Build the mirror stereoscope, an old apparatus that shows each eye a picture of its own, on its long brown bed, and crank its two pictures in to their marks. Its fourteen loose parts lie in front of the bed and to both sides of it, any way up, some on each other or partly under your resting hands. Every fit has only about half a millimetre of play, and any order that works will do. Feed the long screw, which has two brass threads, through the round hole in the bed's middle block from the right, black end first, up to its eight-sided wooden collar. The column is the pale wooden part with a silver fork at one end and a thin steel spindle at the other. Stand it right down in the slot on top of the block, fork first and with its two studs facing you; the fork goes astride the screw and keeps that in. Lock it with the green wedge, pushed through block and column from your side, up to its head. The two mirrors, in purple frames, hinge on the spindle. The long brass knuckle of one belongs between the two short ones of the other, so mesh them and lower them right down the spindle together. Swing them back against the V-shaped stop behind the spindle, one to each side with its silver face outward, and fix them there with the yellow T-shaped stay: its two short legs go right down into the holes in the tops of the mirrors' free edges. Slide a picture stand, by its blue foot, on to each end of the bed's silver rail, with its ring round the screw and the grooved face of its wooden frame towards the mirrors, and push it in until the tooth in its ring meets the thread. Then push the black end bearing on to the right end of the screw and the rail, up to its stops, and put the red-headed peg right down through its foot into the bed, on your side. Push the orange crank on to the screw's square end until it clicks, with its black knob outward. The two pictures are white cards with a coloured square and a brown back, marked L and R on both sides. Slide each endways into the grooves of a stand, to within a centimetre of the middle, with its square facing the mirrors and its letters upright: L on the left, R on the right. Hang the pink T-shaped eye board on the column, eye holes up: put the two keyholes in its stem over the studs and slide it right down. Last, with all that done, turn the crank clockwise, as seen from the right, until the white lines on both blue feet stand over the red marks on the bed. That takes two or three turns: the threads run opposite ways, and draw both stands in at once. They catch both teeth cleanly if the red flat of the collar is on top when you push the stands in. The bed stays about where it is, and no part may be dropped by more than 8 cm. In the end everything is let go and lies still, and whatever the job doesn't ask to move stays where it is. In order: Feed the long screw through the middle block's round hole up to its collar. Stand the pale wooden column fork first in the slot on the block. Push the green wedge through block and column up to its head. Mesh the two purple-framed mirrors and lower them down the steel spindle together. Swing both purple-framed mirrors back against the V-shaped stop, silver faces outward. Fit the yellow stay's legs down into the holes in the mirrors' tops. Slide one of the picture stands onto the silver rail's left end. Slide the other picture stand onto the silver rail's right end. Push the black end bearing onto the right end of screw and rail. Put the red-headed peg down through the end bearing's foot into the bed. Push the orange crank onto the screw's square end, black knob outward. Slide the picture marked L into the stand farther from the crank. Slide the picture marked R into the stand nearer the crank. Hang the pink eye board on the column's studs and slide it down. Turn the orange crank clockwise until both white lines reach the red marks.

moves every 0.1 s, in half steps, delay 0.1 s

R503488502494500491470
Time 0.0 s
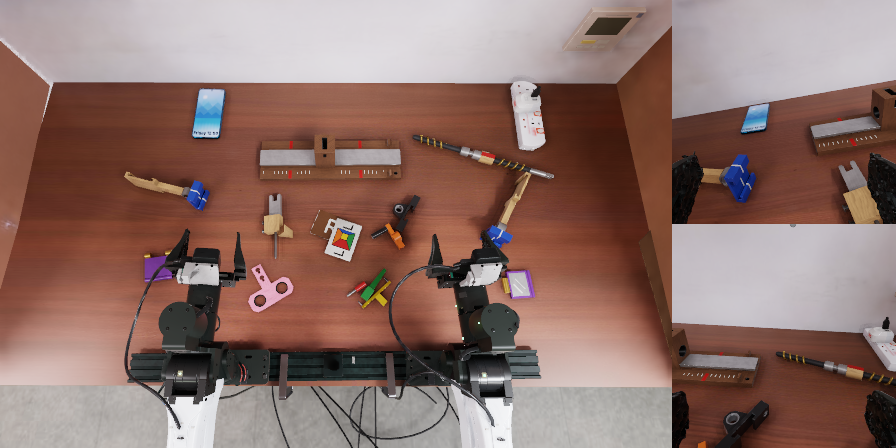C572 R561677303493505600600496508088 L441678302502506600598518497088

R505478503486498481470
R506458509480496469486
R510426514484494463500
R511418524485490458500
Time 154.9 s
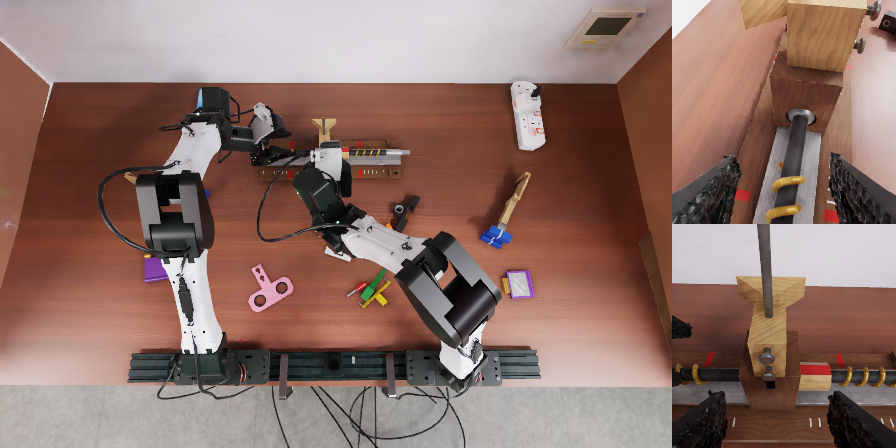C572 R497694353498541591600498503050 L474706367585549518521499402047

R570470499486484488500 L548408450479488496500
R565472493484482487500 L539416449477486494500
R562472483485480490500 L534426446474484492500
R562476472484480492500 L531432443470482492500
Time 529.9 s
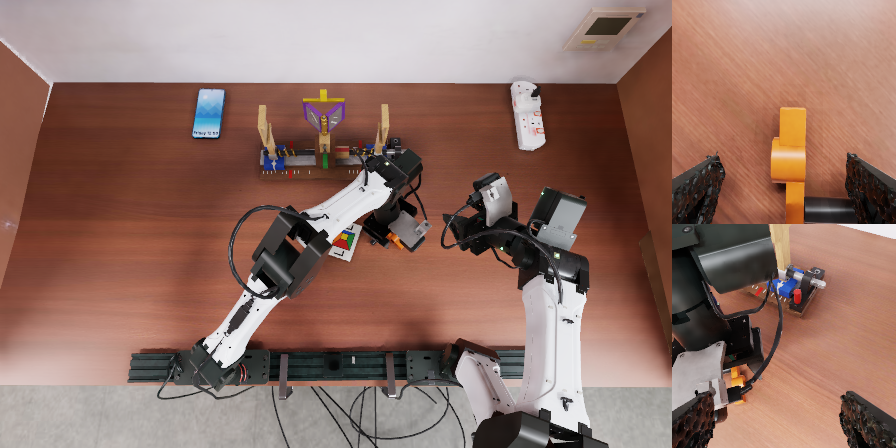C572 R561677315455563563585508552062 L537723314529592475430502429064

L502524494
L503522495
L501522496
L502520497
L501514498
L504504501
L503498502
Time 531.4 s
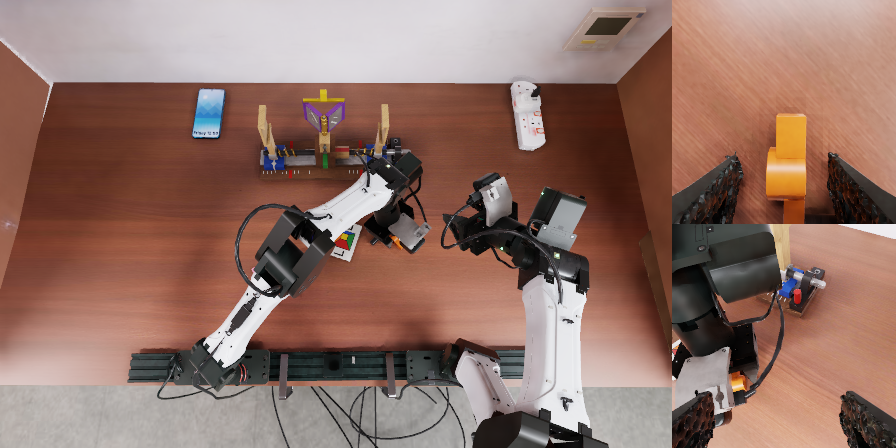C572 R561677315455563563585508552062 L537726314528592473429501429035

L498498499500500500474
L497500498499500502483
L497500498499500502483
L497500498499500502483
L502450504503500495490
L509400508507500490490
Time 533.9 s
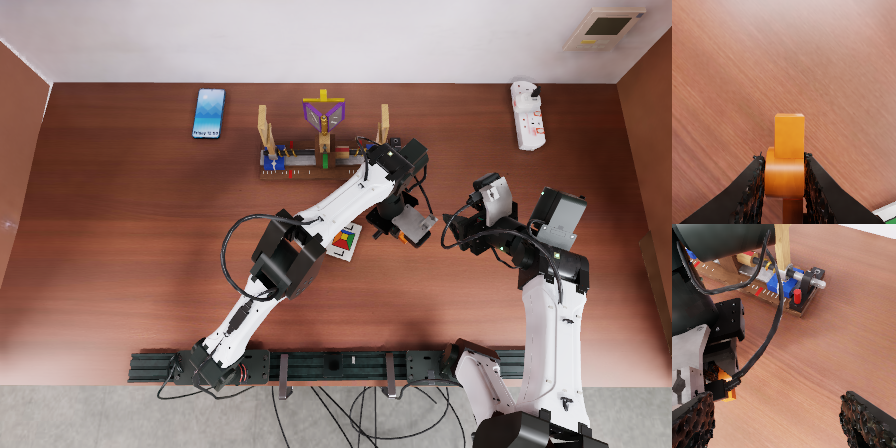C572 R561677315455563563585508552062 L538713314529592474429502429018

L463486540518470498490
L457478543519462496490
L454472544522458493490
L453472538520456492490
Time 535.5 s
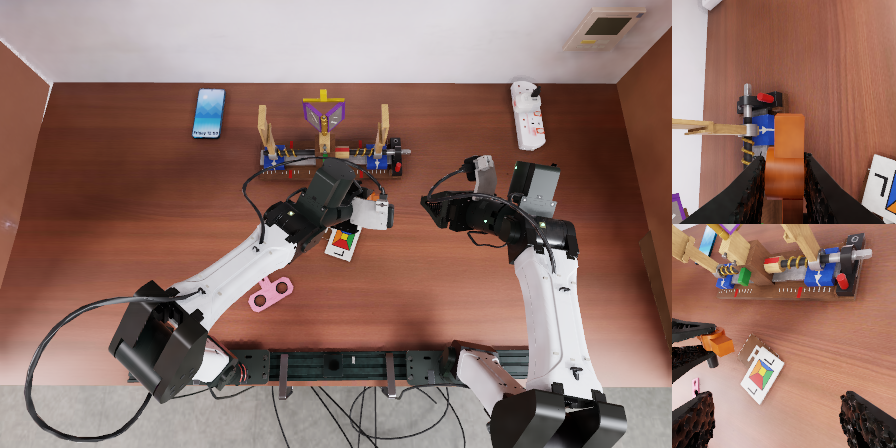C572 R548674319443565550581553524062 L517685325559564549500561421018

R452486504462518535500 L421504493506458473490
R449486504461518534500 L418508489504458472490
R447488503461516534500 L426514492502464475490
R447486503459518533500 L432518493498468477490
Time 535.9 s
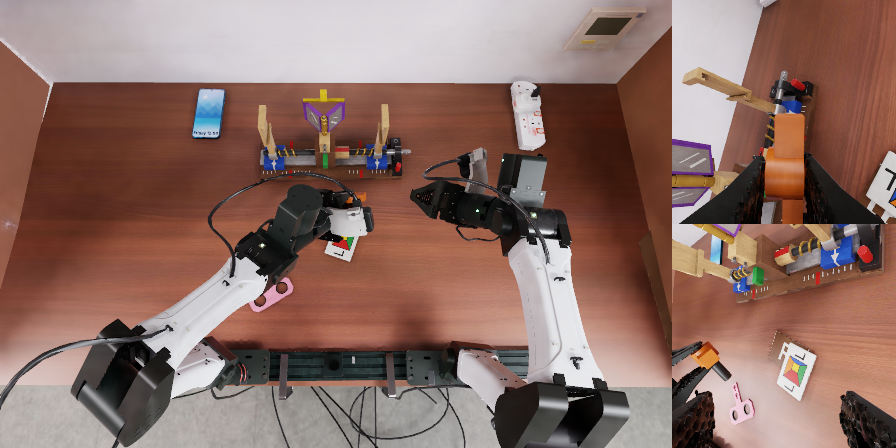C572 R542673320438565544574567505062 L508679323560547565523567429018

R447488503457518532500 L452526499494476487490
R446486502458518530500 L468530505492482494490
R447488500457518529500 L479530510491486499490
R445488499455518528500 L482530509493488500490
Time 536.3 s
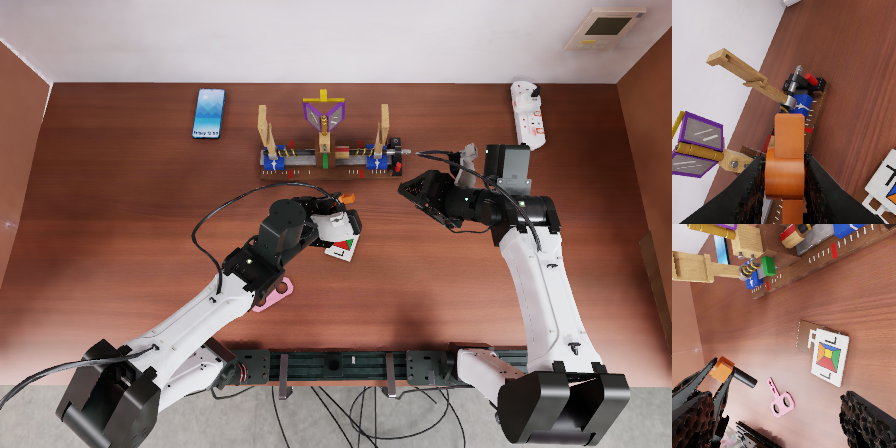C572 R535671320433564537563576484062 L503678321559542570534566432018

R445490499453518527500 L482528509493490500490
R446490498453518527500 L483528508494490501490
R446490498453518524500 L486526507494492501490
R446490495452516521500 L492522504496494502490
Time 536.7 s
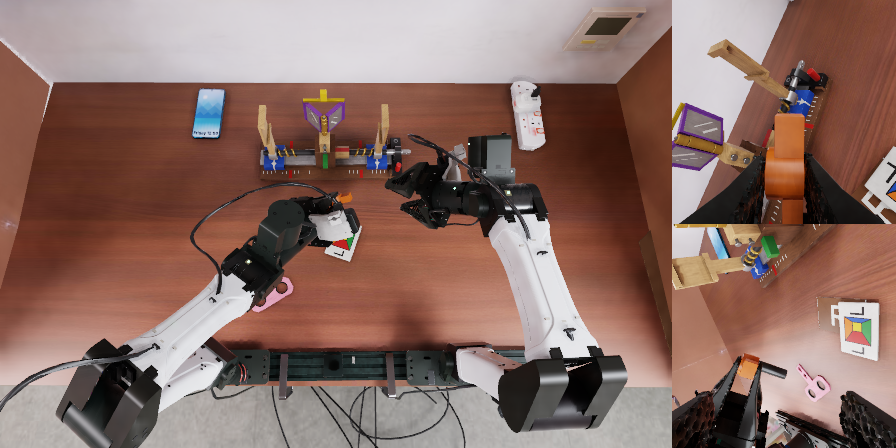C572 R528670320429564529552576461062 L501680322557542571536565433018

R443492495453516519500 L495516504
R447494496459514518500 L499512502
R459496497467512514500 L500506500
R465502498476508511500
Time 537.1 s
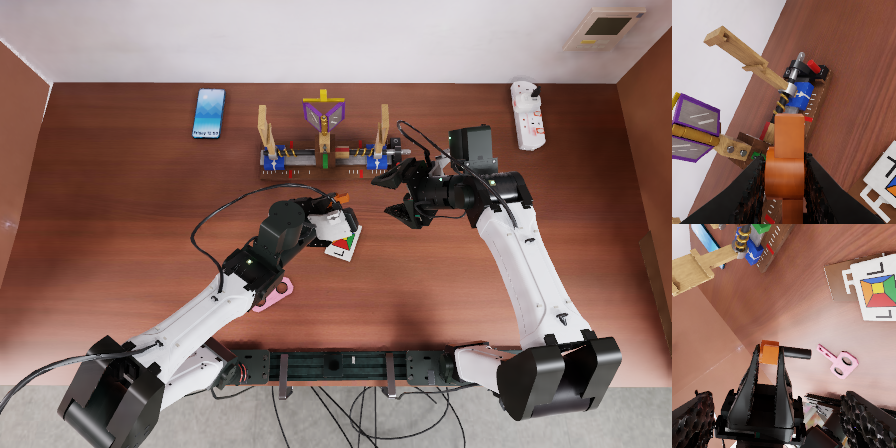C572 R522670319426564522542569441062 L500682322555543572537564433018

R468504501484504509500
R470506502488502507500
R470510502492500504500
R471512500492500504500
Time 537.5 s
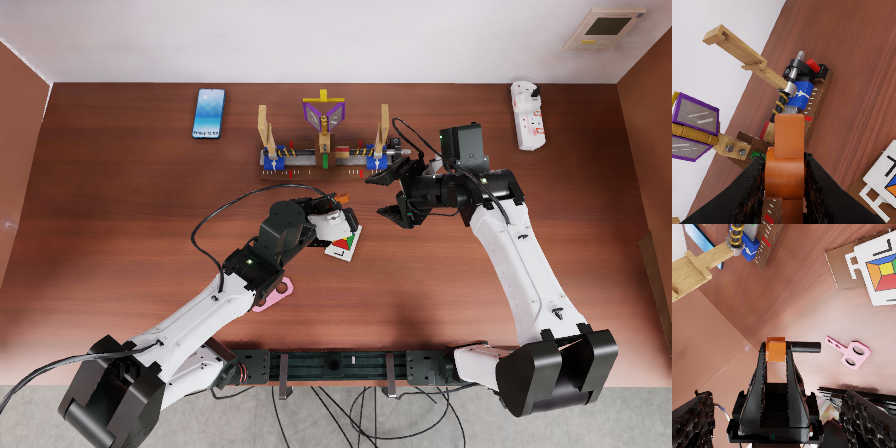C572 R518670319425563520538566435062 L500682322555543572537564433018

R471516500493498503500
R478520497492498502500
R483520496493498500500
R488518497
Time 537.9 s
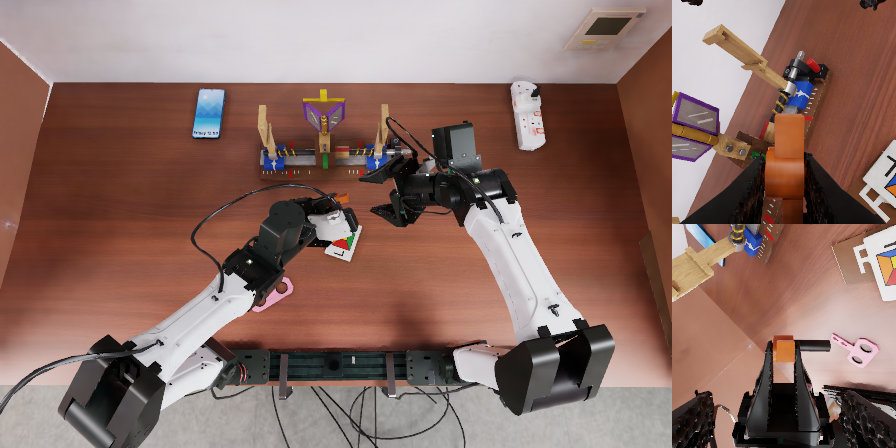C572 R516670320424562519536565434062 L500682322555543572537564433018

R488516497
R491516496
R491516496
R493516496
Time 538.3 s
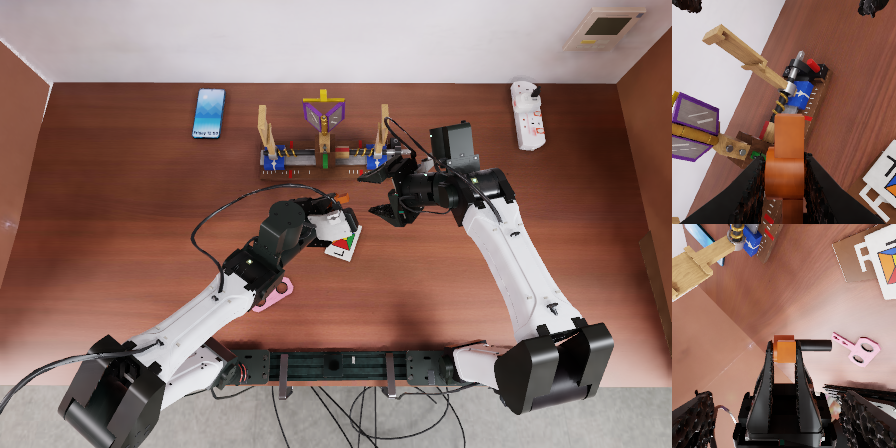C572 R515670320424562519536565433062 L500682322555543572537564433018

R495514497
R498512496
R499508497
R501504498
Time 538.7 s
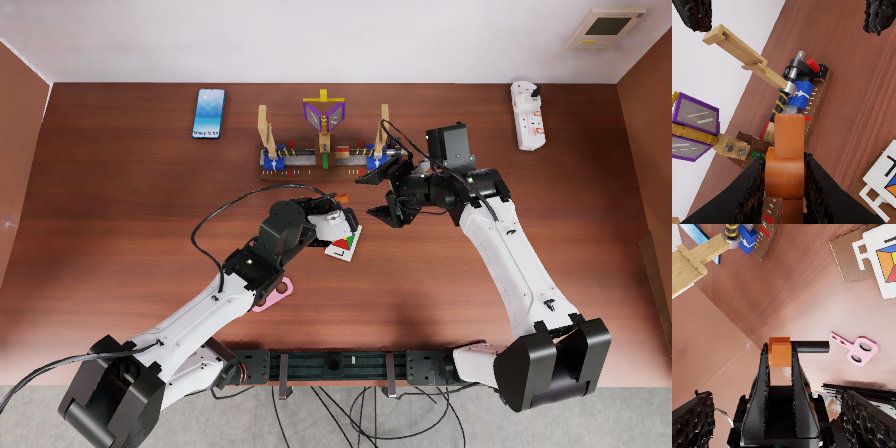C572 R514672320424562517537564433062 L500682322555543572537564433018

hold
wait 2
R488510504
R475518505
R473522504
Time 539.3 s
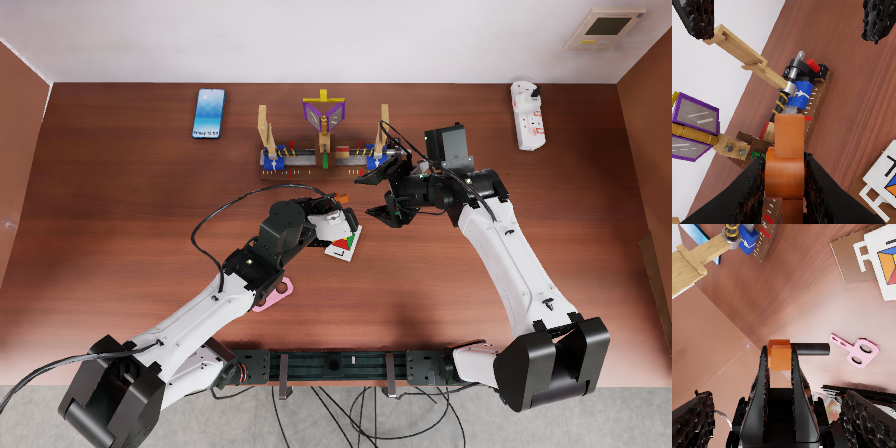C572 R513673320424562518537565434062 L500682322555543572537564433018

R479522503
R485518504
R486516503
R486514503
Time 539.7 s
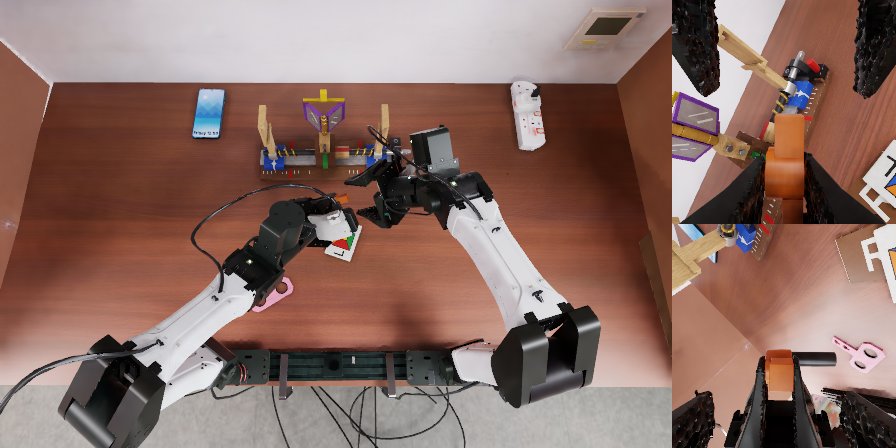C572 R509676321424562517538565434062 L500682322555543572537564433018

R489512502
R491512503
R491514503
R491512503
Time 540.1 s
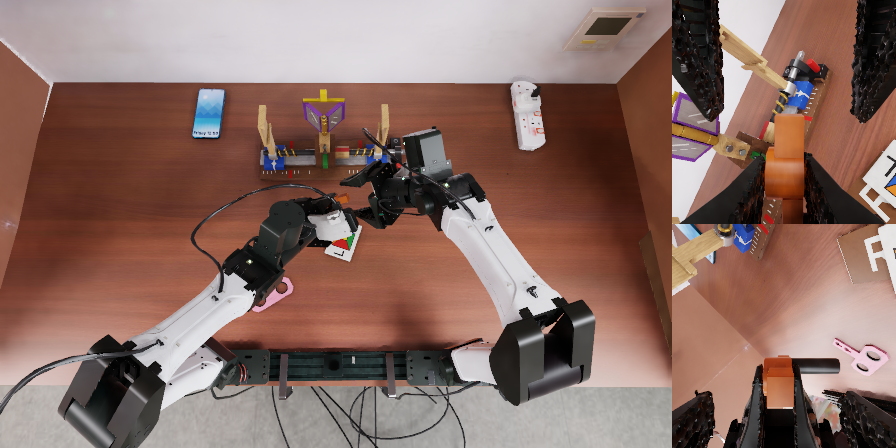C572 R507677321424562517537565433062 L500682322555543572537564433018

R494508501
R497504501
hold
hold
